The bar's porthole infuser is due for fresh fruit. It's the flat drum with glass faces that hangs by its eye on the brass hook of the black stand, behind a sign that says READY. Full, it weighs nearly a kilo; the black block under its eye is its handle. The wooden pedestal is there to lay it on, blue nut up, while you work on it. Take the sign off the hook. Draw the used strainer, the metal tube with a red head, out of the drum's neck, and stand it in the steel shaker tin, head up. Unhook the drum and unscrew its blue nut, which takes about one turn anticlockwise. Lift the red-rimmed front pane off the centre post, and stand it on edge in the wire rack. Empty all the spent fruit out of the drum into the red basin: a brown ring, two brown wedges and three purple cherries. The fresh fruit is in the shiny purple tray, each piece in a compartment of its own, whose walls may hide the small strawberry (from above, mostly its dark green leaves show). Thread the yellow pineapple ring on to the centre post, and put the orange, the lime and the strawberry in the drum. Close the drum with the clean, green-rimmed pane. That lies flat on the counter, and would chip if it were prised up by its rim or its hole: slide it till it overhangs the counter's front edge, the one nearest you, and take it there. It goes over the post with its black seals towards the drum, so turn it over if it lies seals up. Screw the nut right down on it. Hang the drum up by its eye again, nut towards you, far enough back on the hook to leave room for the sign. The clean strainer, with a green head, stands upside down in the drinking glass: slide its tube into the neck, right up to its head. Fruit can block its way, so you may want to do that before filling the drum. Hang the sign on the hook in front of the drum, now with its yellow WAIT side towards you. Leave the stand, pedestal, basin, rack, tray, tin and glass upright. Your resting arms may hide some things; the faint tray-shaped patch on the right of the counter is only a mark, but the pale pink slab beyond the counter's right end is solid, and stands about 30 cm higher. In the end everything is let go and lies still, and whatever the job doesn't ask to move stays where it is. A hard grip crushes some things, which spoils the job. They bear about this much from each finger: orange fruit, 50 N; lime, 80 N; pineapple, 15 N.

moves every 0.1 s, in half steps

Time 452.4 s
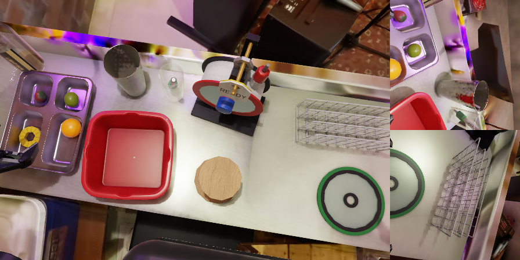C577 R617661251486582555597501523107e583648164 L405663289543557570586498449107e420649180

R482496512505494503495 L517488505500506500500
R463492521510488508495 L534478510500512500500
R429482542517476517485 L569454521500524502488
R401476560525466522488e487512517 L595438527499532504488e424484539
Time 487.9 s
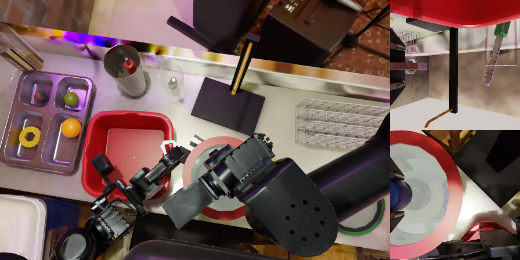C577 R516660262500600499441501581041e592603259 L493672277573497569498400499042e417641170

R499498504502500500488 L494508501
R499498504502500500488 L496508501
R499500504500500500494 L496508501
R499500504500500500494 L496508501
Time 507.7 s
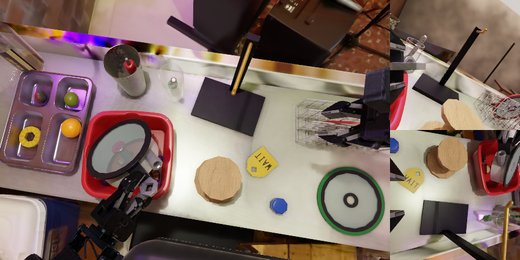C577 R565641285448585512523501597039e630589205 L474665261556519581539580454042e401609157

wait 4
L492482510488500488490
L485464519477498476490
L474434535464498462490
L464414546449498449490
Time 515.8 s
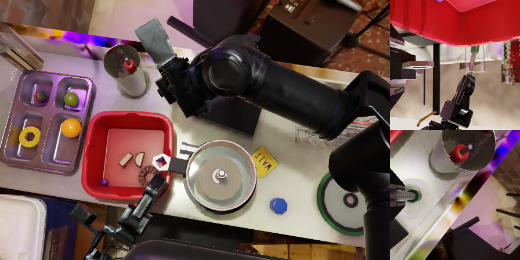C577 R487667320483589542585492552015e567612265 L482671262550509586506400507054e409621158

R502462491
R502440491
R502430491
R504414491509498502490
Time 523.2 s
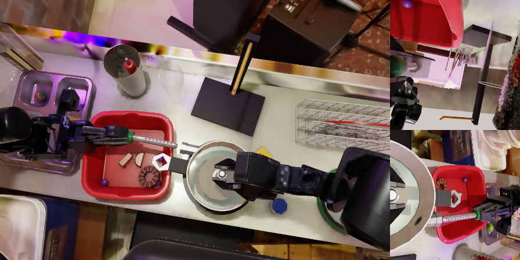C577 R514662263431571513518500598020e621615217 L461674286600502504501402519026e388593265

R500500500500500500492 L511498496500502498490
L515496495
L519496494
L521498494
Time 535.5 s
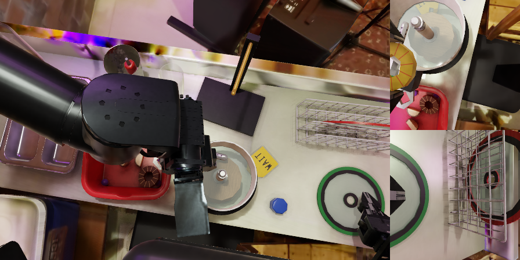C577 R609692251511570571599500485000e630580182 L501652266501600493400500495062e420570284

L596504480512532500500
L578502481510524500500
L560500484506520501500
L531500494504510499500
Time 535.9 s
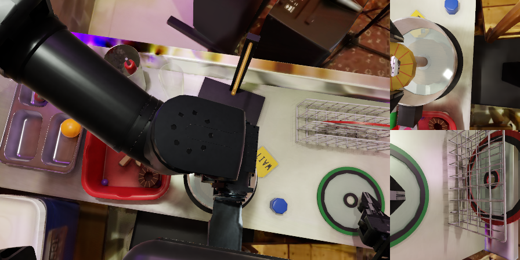C577 R609692251511570571599500485000e630580182 L515652263500600499401500511062e438569288

L512500498
hold
hold
hold
L502508500
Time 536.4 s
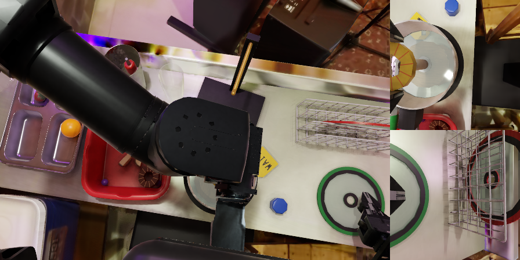C577 R609692251511570571599500485000e630580182 L516652263500600500401500511062e439569288

L502516502
L500526502
L500528502
L500532500
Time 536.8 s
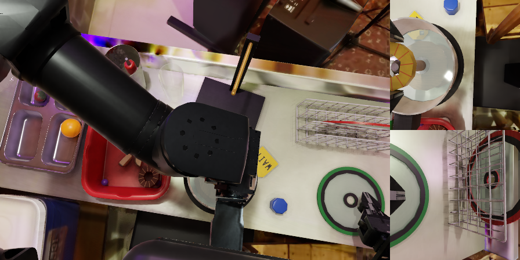C577 R609692251511570571599500485000e630580182 L516657263501600500401501512062e440571289

L500532500
L500542500
L500550500e509540506
L498556498e509546506
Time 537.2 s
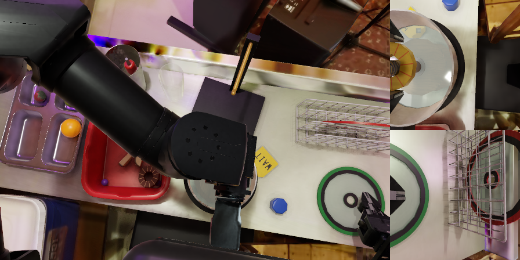C577 R609692251511570571599500485000e630580182 L517666263501600500401501512062e442577290

L497558496
L500552498
L500546500
L500526500500500502514
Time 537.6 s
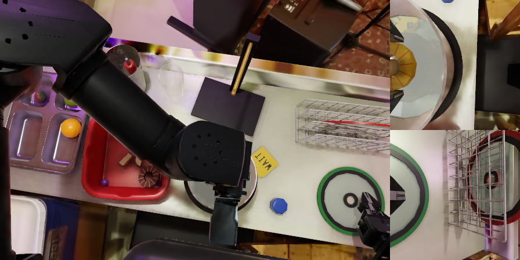C577 R609692251511570571599500485000e630580182 L517675263500600500401501512063e445583290

L498510500500500502509e496518501
L498500502500500500505e492514501
L500500500
hold
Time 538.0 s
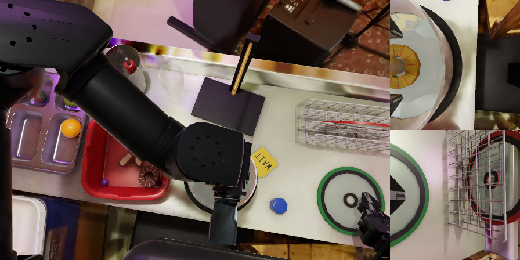C577 R609692251511570571599500485000e630580182 L516676263500600500401500512071e444584290

hold
L500480502
L500460502
L500438502
L500424502
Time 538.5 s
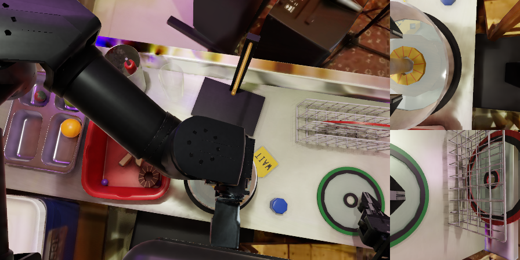C577 R609692251511570571599500485000e630580182 L516668262499600499401499511071e442581290

L503404504
L503390506e473462495
L474410515497490496500e439476491
L445438523491480496500
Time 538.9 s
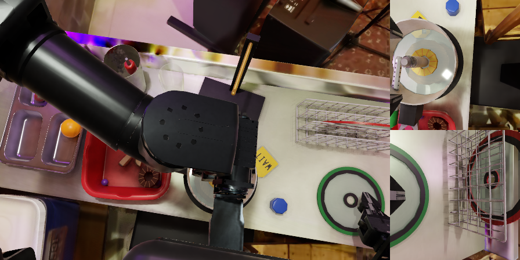C577 R609692251511570571599500485000e630580182 L512649264500600496400500506071e431575288

L411476533487470498500
L389500539483464497500
L377514538485462497500
L377518536489460496500
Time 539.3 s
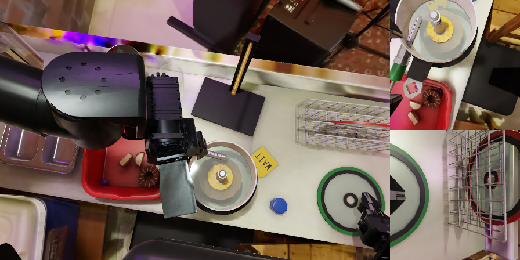C577 R609692251511570571599500485000e630580182 L490649272504599487402502481071e403578277

L379524527497460493500
L379528527504458491500
L379534517514460487500
L381538515522458486500
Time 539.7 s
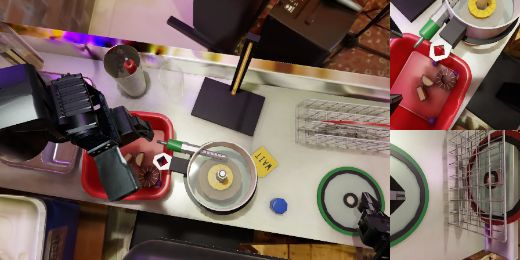C577 R609692251511570571599500485000e630580182 L465655279515599499412513454071e378585250

L379542505522458486500
L380546502523458483500
L380548502525456483500
L379548505526456485500
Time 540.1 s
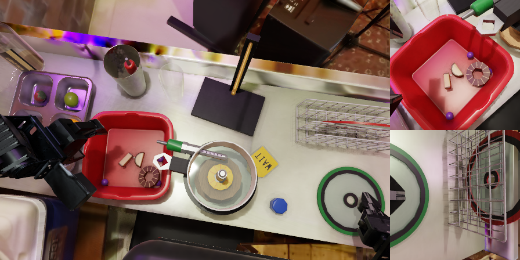C577 R609692251511570571599500485000e630580182 L441663282524594526431535436071e369593209

L375550506526456487500
L373550506526456487500e542516358
L389556507520462488500e537522405
L407558516518468488500
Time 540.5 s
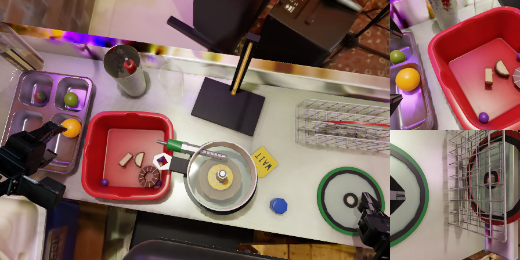C577 R609692251511570571599500485000e630580182 L417674285522584550455554429071e375596185

L442568525511482494495
L467580529502492498495
L487564529
L492550524
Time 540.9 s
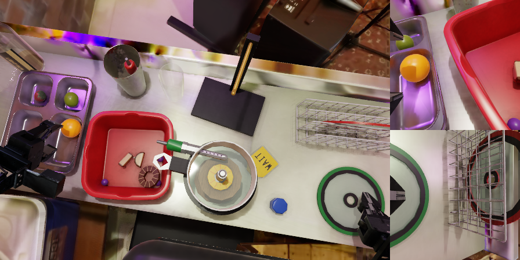C577 R609692251511570571599500485000e630580182 L410687291521582553460557428067e373600190

L499526515
L501508504
hold
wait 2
L500510508500502498495
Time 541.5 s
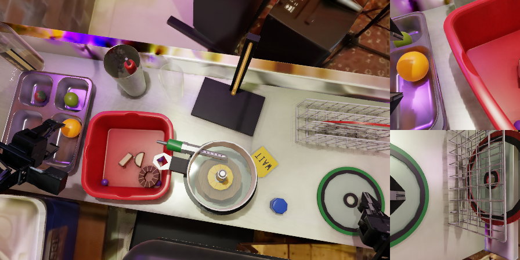C577 R609692251511570571599500485000e630580182 L410690292521582553460557428066e373601194

L503522516499502496495
L506528519
L508530521500502498500
L508530521
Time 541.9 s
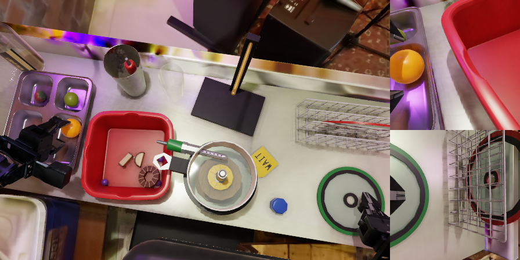C577 R609692251511570571599500485000e630580182 L411695296524582552461557428062e371602201

L508530519
L509528517
L509524515
L504512509500500500495
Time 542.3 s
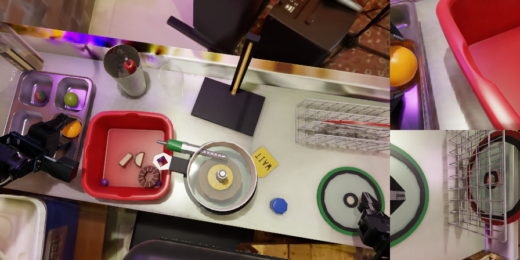C577 R609692251511570571599500485000e630580182 L413700299524582552461557428062e370603208

L501504504500500500495
L500500502500500500490
L500500502500500500490
L500500500500500500490
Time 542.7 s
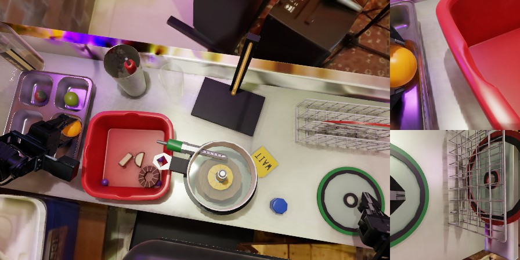C577 R609692251511570571599500485000e630580182 L413700299524582553461558428052e370603209

L500502498498500500490
L500500498498500500490
L500502498500500500490
L500502498500500500495
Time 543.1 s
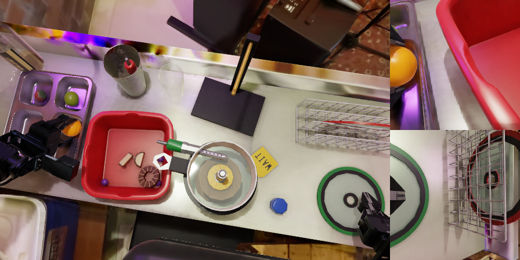C577 R609692251511570571599500485000e630580182 L413700299524582553461558428050e370603209

L500502498500500500495
L500500498498500500495
L500500498498500500505
hold
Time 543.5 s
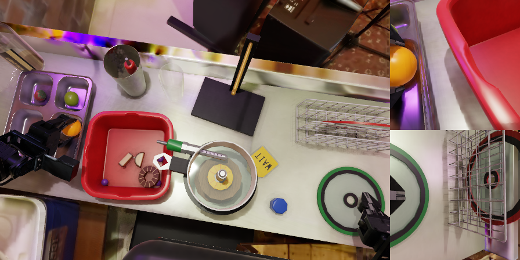C577 R609692251511570571599500485000e630580182 L413700299524582552461557428050e370603208

hold
hold
L498486490
L493472483
L489450476
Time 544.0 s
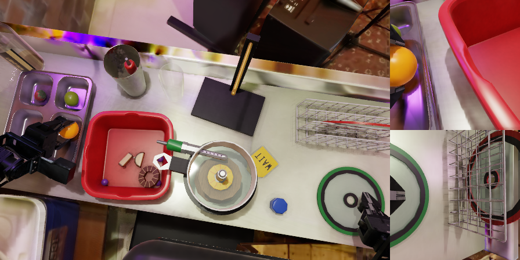C577 R609692251511570571599500485000e630580182 L412697297524583551460556428050e371602203

L484434470
L492412457
L499398449
L536404452497520507500
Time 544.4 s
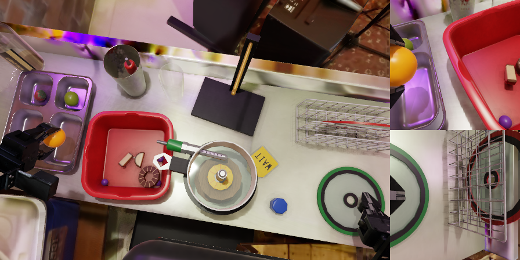C577 R609692251511570571599500485000e630580182 L412680287524583550458555428050e374598188

L565416459488540514500
L598430469482560522500
L616442480479576526500
L627446484479582526500
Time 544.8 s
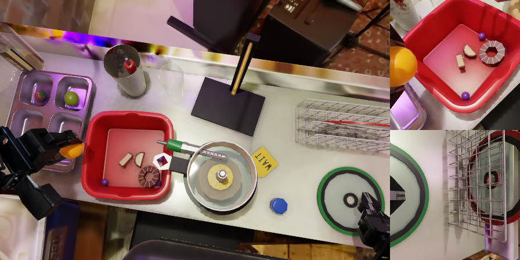C577 R609692251511570571599500485000e630580182 L432667279526594522422534448050e371592202

L625446484479582526500
L627446484479582526500
L626446488479582526500
L623448485480582524500
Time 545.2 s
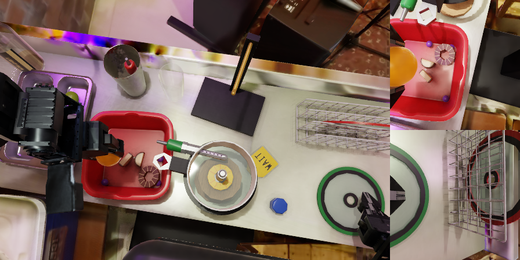C577 R609692251511570571599500485000e630580182 L457656273511599491401511498050e376587245

L623450485484582521500
L622454479490580514500
L623458474495580507500
L622460467498578498500e662456602
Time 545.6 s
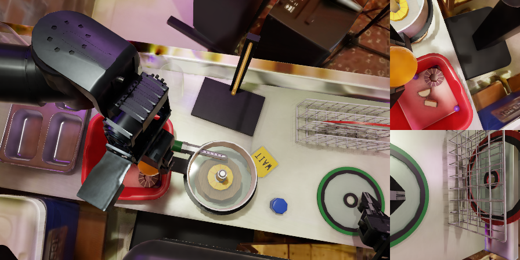C577 R609692251511570571599500485000e630580182 L482647267494598481416505554050e405579278

L625462464500578492500e663462573
L617466463504574489500
L616470459504570487500
L574510472500544492500
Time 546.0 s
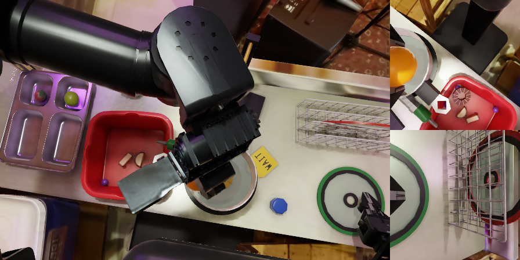C577 R609692251511570571599500485000e630580182 L505642260493599487453508588050e434576289

L536550485499520496500
L509572492
L502580491
L499572492
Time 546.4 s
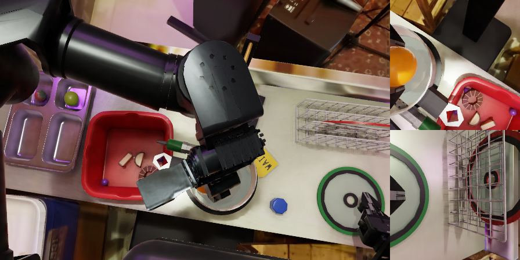C577 R609692251511570571599500485000e630580182 L508656259493599488459508591050e440585290

L499562492
L499554494
L499550496
L499544496
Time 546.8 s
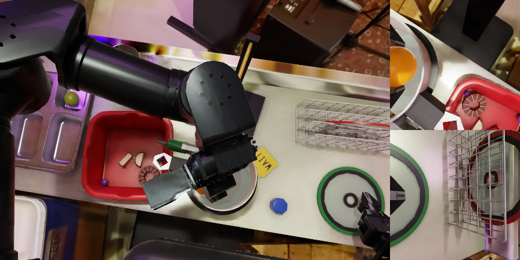C577 R609692251511570571599500485000e630580182 L508667258493599488459508591050e441593290

L499540496
L499522496498500500514
L499506496498500500509
L502500500500500500505
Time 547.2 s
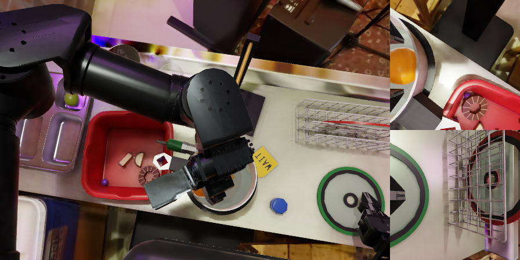C577 R609692251511570571599500485000e630580182 L507671258493599487459509591059e441596289

hold
hold
hold
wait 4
L500478500
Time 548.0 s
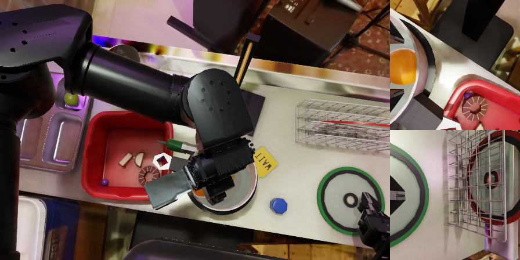C577 R609692251511570571599500485000e630580182 L507670258492599487459509591059e441595290

L500458500
L501436504
L501422506
L502400510
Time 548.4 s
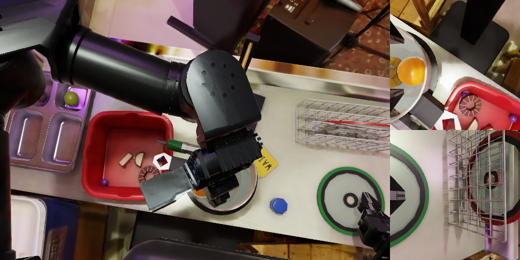C577 R609692251511570571599500485000e630580182 L508656257492599485458510590059e439586290

L500384512504498499500
L468422533505466503500
L434468551503436506500
L402504563500412510500
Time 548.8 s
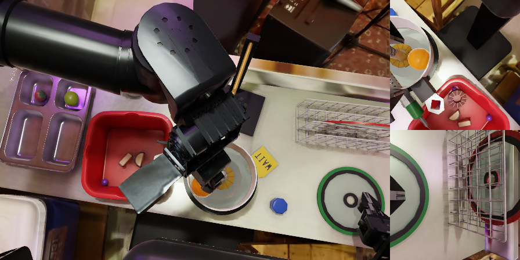C577 R609692251511570571599500485000e630580182 L499644265494599484431508572059e425576286

L391522568498402513500
L386530566496398513500
L388530566498398513500
L392530565501400514500
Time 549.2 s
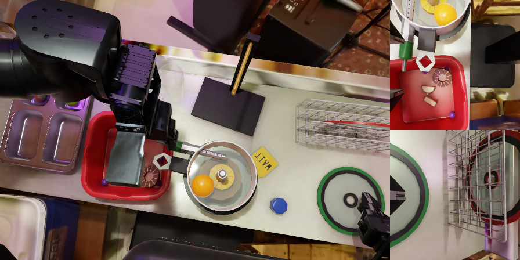C577 R609692251511570571599500485000e630580182 L477649280499598480400500504059e397578273

L395532567501400516500
L397534568501400518500
L399534568502400520500
L403536567502402520500
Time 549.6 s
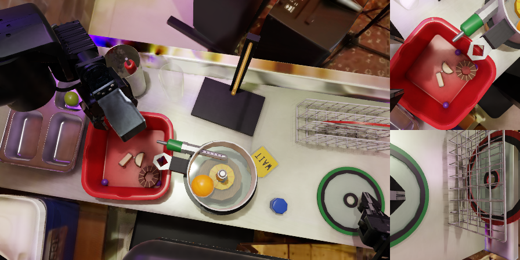C577 R609692251511570571599500485000e630580182 L456656295500598482426488434059e385581263

L403536569502402520500
L402538572502400522500
L402540572504400522500
L404538571504402522500
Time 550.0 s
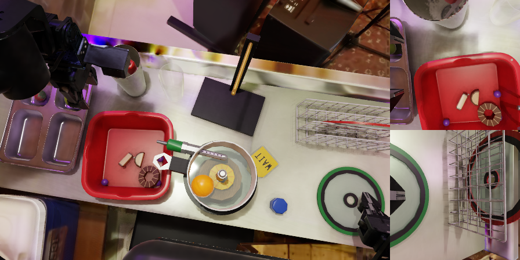C577 R609692251511570571599500485000e630580182 L435664311497599484494484402059e386584263

L404538573502400522500
L416546563501416518500
L426554551501430514500
L444572525500458508500
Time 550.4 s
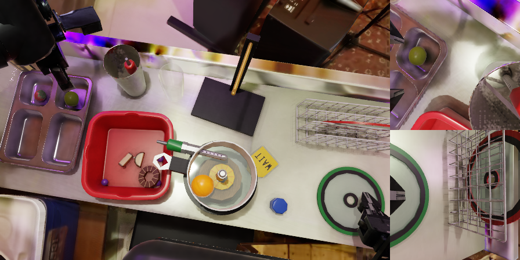C577 R609692251511570571599500485000e630580182 L418674323495599484550488414059e392589269

L460586504501484504500
L474578491
L482560489e504516501
L491532496e505504503
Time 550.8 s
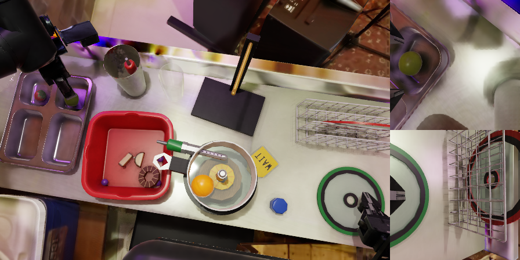C577 R609692251511570571599500485000e630580182 L413688322495598483554488416059e393595270

L494508499
hold
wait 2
L502512502504496497495
L500526500506492497495
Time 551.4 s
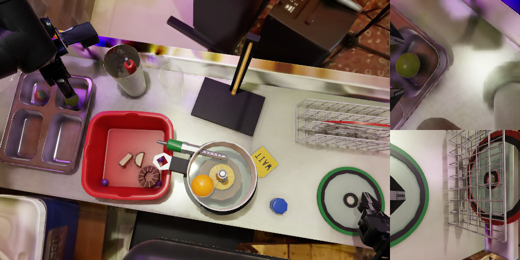C577 R609692251511570571599500485000e630580182 L413690323496599485555490417056e393596270

L497538494504494497495
L495540493502496500500
L497540493
L499538492
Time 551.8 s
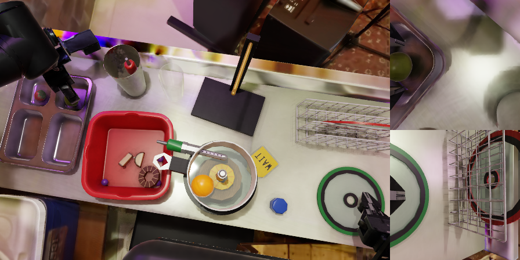C577 R609692251511570571599500485000e630580182 L412697322496599487557491418053e393600269

L499536492
L497532493
L499518496500500498495
L500506498500500498495
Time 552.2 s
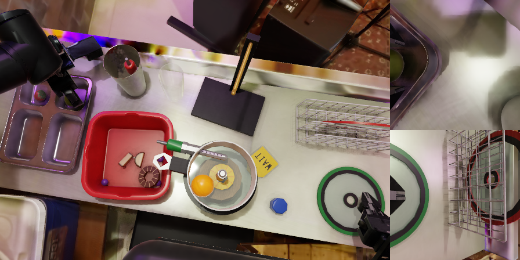C577 R609692251511570571599500485000e630580182 L412702321497599487557491418050e394602269

L500502500500500500490
L498502498500498500490
L498502498500498500490
L498500498500500500490
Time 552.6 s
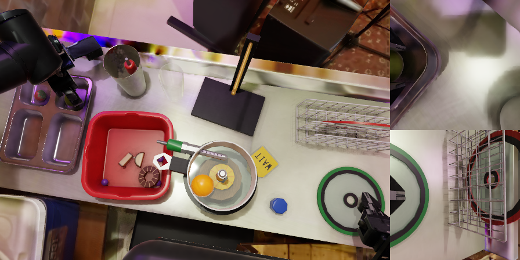C577 R609692251511570571599500485000e630580182 L413702321497599487557491418042e394602269

L498500498500500500490
L498500498500500500495
L498500498500500500495
L498500498500500500495
